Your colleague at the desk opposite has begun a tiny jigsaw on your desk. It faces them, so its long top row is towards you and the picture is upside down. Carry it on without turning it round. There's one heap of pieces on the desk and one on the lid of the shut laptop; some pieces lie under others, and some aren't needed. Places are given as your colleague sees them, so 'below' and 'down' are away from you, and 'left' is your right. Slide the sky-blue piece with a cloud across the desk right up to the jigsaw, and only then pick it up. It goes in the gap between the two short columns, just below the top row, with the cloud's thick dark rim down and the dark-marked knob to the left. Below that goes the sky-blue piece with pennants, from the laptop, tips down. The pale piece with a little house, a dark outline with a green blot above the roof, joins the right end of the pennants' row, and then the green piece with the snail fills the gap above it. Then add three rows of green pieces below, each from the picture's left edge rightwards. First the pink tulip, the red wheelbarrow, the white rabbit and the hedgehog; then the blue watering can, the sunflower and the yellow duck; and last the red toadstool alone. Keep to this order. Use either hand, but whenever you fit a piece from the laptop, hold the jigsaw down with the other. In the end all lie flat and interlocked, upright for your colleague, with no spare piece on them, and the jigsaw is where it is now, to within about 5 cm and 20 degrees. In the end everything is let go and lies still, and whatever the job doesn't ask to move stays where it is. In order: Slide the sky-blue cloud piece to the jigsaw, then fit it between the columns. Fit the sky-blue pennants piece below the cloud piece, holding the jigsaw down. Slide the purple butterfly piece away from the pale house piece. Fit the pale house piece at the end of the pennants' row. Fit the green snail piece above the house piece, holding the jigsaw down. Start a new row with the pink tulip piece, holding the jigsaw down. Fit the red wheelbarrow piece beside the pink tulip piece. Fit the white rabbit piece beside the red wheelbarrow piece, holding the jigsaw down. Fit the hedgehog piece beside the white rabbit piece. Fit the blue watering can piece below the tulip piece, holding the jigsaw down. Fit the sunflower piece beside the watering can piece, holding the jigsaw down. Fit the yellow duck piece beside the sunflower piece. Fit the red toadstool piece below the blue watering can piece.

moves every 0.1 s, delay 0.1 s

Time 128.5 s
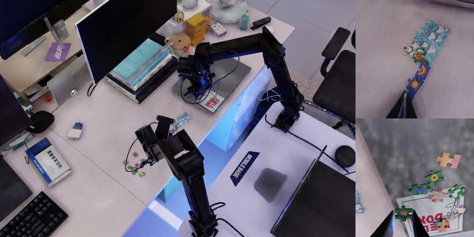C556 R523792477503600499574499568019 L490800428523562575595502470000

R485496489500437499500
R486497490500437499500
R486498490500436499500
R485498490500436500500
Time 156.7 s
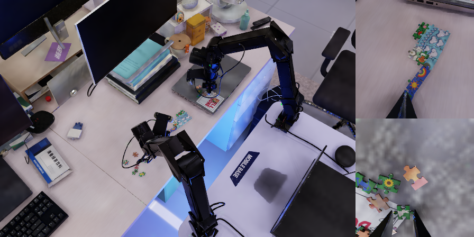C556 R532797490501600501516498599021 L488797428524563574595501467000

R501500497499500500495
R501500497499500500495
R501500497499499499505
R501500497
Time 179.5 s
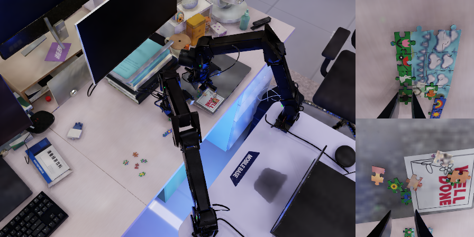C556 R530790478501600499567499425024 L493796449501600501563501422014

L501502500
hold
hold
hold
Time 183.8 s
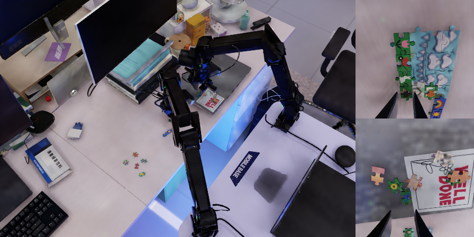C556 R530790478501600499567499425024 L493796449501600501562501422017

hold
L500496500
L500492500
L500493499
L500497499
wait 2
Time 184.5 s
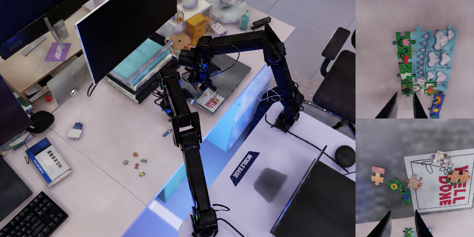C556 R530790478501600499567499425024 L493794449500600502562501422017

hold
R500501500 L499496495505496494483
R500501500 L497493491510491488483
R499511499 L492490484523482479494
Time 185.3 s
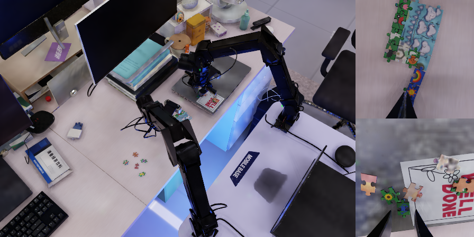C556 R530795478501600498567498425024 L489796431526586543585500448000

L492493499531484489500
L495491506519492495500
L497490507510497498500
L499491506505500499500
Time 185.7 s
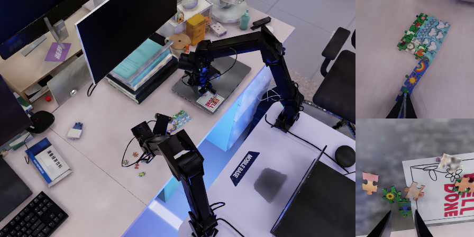C556 R530795478501600499567498425024 L488798428525566571594502466000

L500494503503500499500
L500495502
L500495502
L500497501
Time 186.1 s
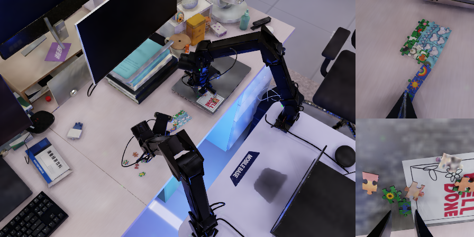C556 R530795478501600499567498426024 L487797429525564572594502466000

hold
hold
hold
hold
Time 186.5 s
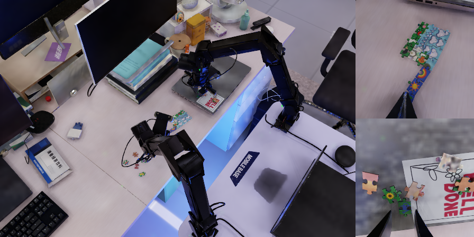C556 R530795478501600499567498426024 L488797429525563573594502466000

R500502500
R500504499501500501500
R500506499
R500506500
R499503502
R500501502
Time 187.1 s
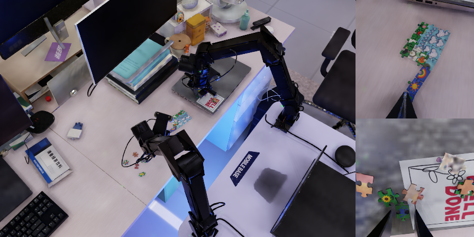C556 R530797477500600499567499426024 L488797429525563573594502466000

R500501502
R500501502
hold
R500501502
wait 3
R500501501500500500485
R500501501500500500485
R500500500500500500491
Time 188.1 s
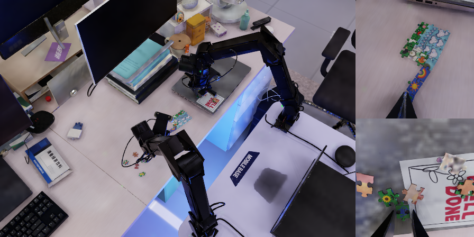C556 R530797477500600499567499426016 L488797429525563573594502466000

R500500500500500500495
R500500500500500499495
hold
R500494500500500500504 L499504500
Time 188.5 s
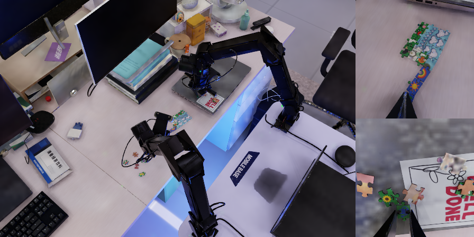C556 R530797477500600499567500426014 L488797429525563573594502466000

R501488500 L499508500501498501500
R500487499500488499500 L499508500
R499488497500477499500 L499507500
R497490495500466499500 L497506501
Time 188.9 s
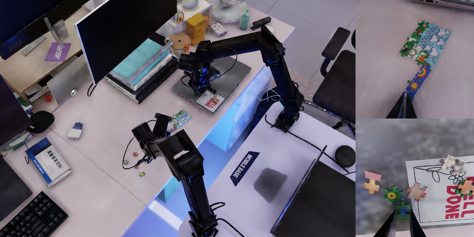C556 R529795479500600500572500431013 L488798429524562575594503467000

R496492493499459499500 L498506500
R493494491499453499500 L498506499
R491496489499449499500 L498505499
R488496486499445499500 L498506499
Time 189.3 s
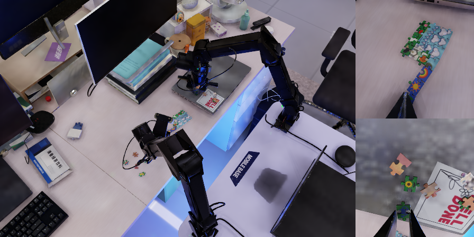C556 R526793480500600500596500474013 L488798429524562575594503467000

R486496485499442499500 L499506499
R485497485499439498500 L499506499
R484498484499438498500 L499505499
R484499484499437499500 L498505498
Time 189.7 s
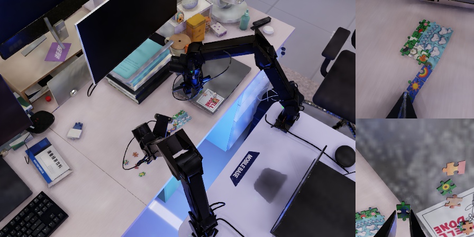C556 R517792478501600500590499543013 L488799429524562575594503467000

R484500483499437499500 L498505498
R484501484499439500500 L499505499
R485501485499440500500 L499504499
R487502487499442500500 L499502499
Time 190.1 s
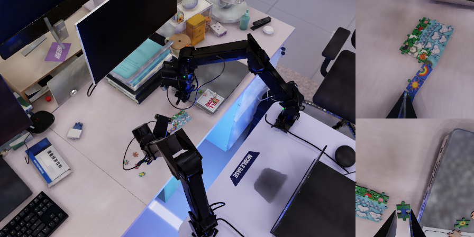C556 R506794473502600501537499593013 L488800429524562575594503467000

R489503487499444500500 L499502499
R492504489499449499500 L499502499
R493505490499452500500
R496506493499458500500
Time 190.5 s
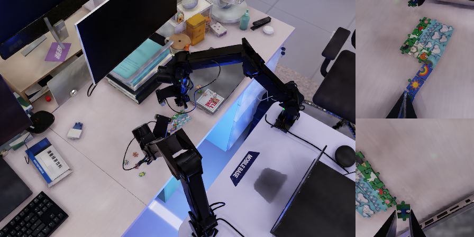C556 R499796468501600501472499596013 L488800429524562575594503467000

R497507494498463500500
R500506494498477500500
R504504494498490500500
R503501494498497500500
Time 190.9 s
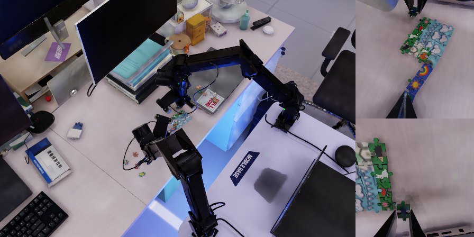C556 R498800465502600501440500580013 L488800429524562575594503467000

R500496495
R498493495
R499493495
R499493495
R499493495
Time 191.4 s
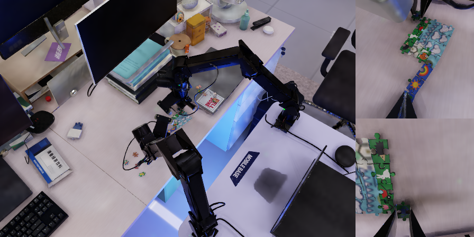C556 R499801465502600501439501579013 L488800429524562575594503467000

R499494496
R500496497
R500499498
hold
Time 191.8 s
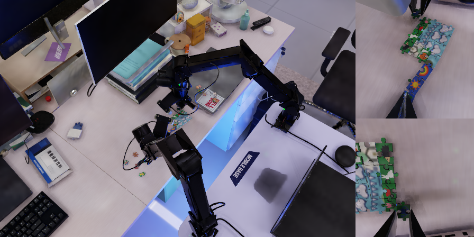C556 R499799464501600500438501579013 L488800429524562575594503467000

hold
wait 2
R500502500500501500508
R501505500500502500500
R501505500
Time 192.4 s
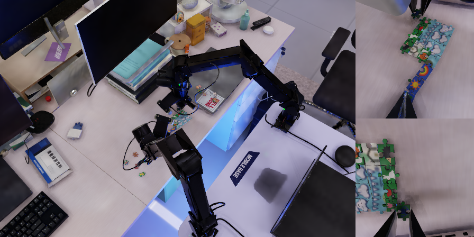C556 R499799464501600500438501579013 L488800429524562575594503467000

R501503500
R500502500
R500503500
R500502500
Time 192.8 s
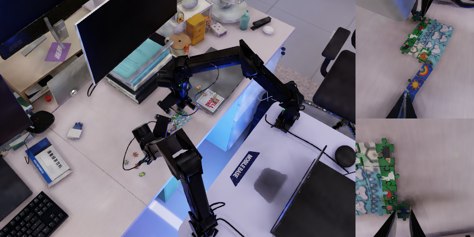C556 R499800464501600500438501579013 L488800429524562575594503467000

hold
hold
hold
hold
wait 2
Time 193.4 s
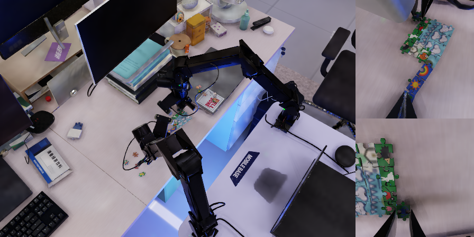C556 R499801464501600500439501579013 L488800429524562575594503467000

hold
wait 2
R500501500500500500514
hold
R500500500500500500496
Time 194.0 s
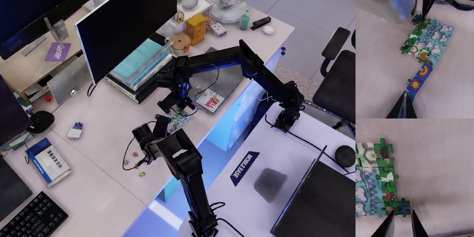C556 R499801464501600500439501579021 L488800429524562575594503467000

R500500500500500500491
R500500500500500500495
hold
hold
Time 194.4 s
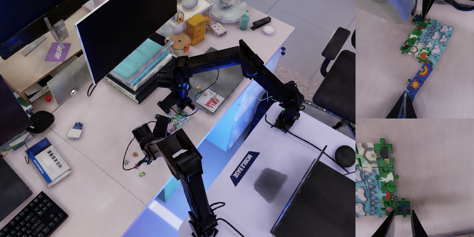C556 R499801464501600500439501579016 L488800429524562575594503467000

hold
R500495500
R500491500
R500492500
R500495500
hold
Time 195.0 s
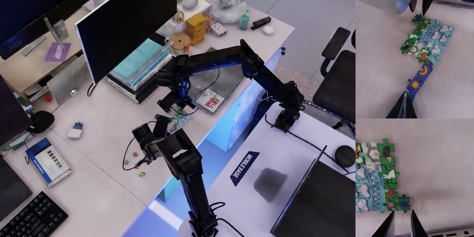C556 R499799464501600500439501579016 L488800429524562575594503467000

hold
hold
R503493503500507500510
R506487506500514500510
R516486516500528500506
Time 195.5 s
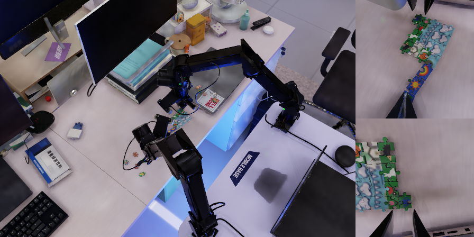C556 R499798464501600500442501582022 L488800429524562575594503467000

R525490524500539499500
R532495534500549499500
R534497537500553500500
R532500534500552501500
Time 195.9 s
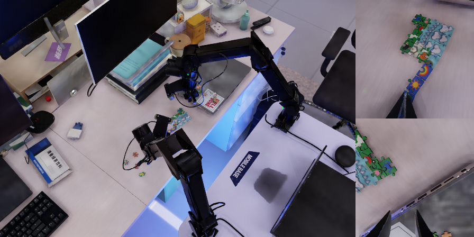C556 R510793476502600499488501599025 L488800429524562575594503467000

R528502530501549501500
R518506520501537500500
R511508513500527500500
R505507507501515500500
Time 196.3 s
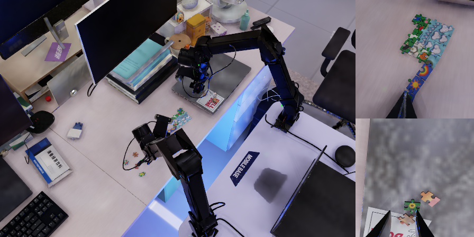C556 R522794488502600499541500591025 L488800429524562575594503467000

R502503504501506500500
R500501502
R500501502
R500501502
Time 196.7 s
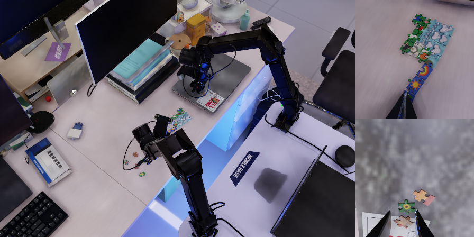C556 R524795489502600499549500587025 L488800429524562575594503467000

R500501502
R500501502
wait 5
R500500501500499501500
R500503501
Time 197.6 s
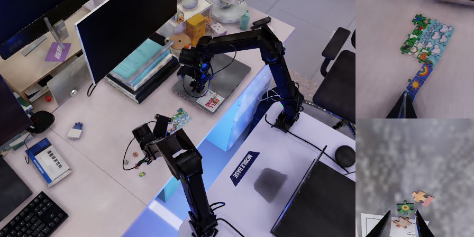C556 R524795489502600500549499587025 L488800429524562575594503467000

R500505501
R500505500
R500506500
R500504499
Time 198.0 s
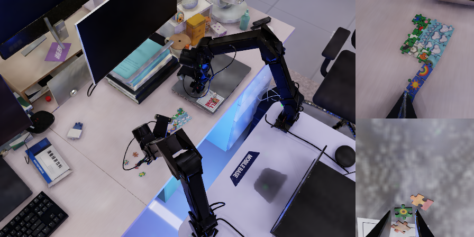C556 R524796490501600500549499587025 L488800429524562575594503467000

R499502500
hold
hold
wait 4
R500500499500500500487
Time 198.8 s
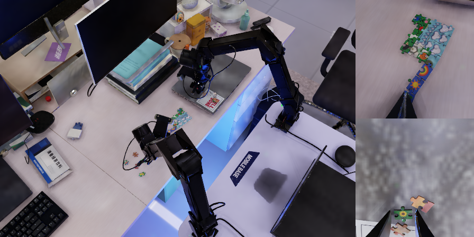C556 R524797490501600500549499587025 L488800429524562575594503467000

R500500499500500500487
R500500499500500500492
R500500499500500500495
R500500499500500500495
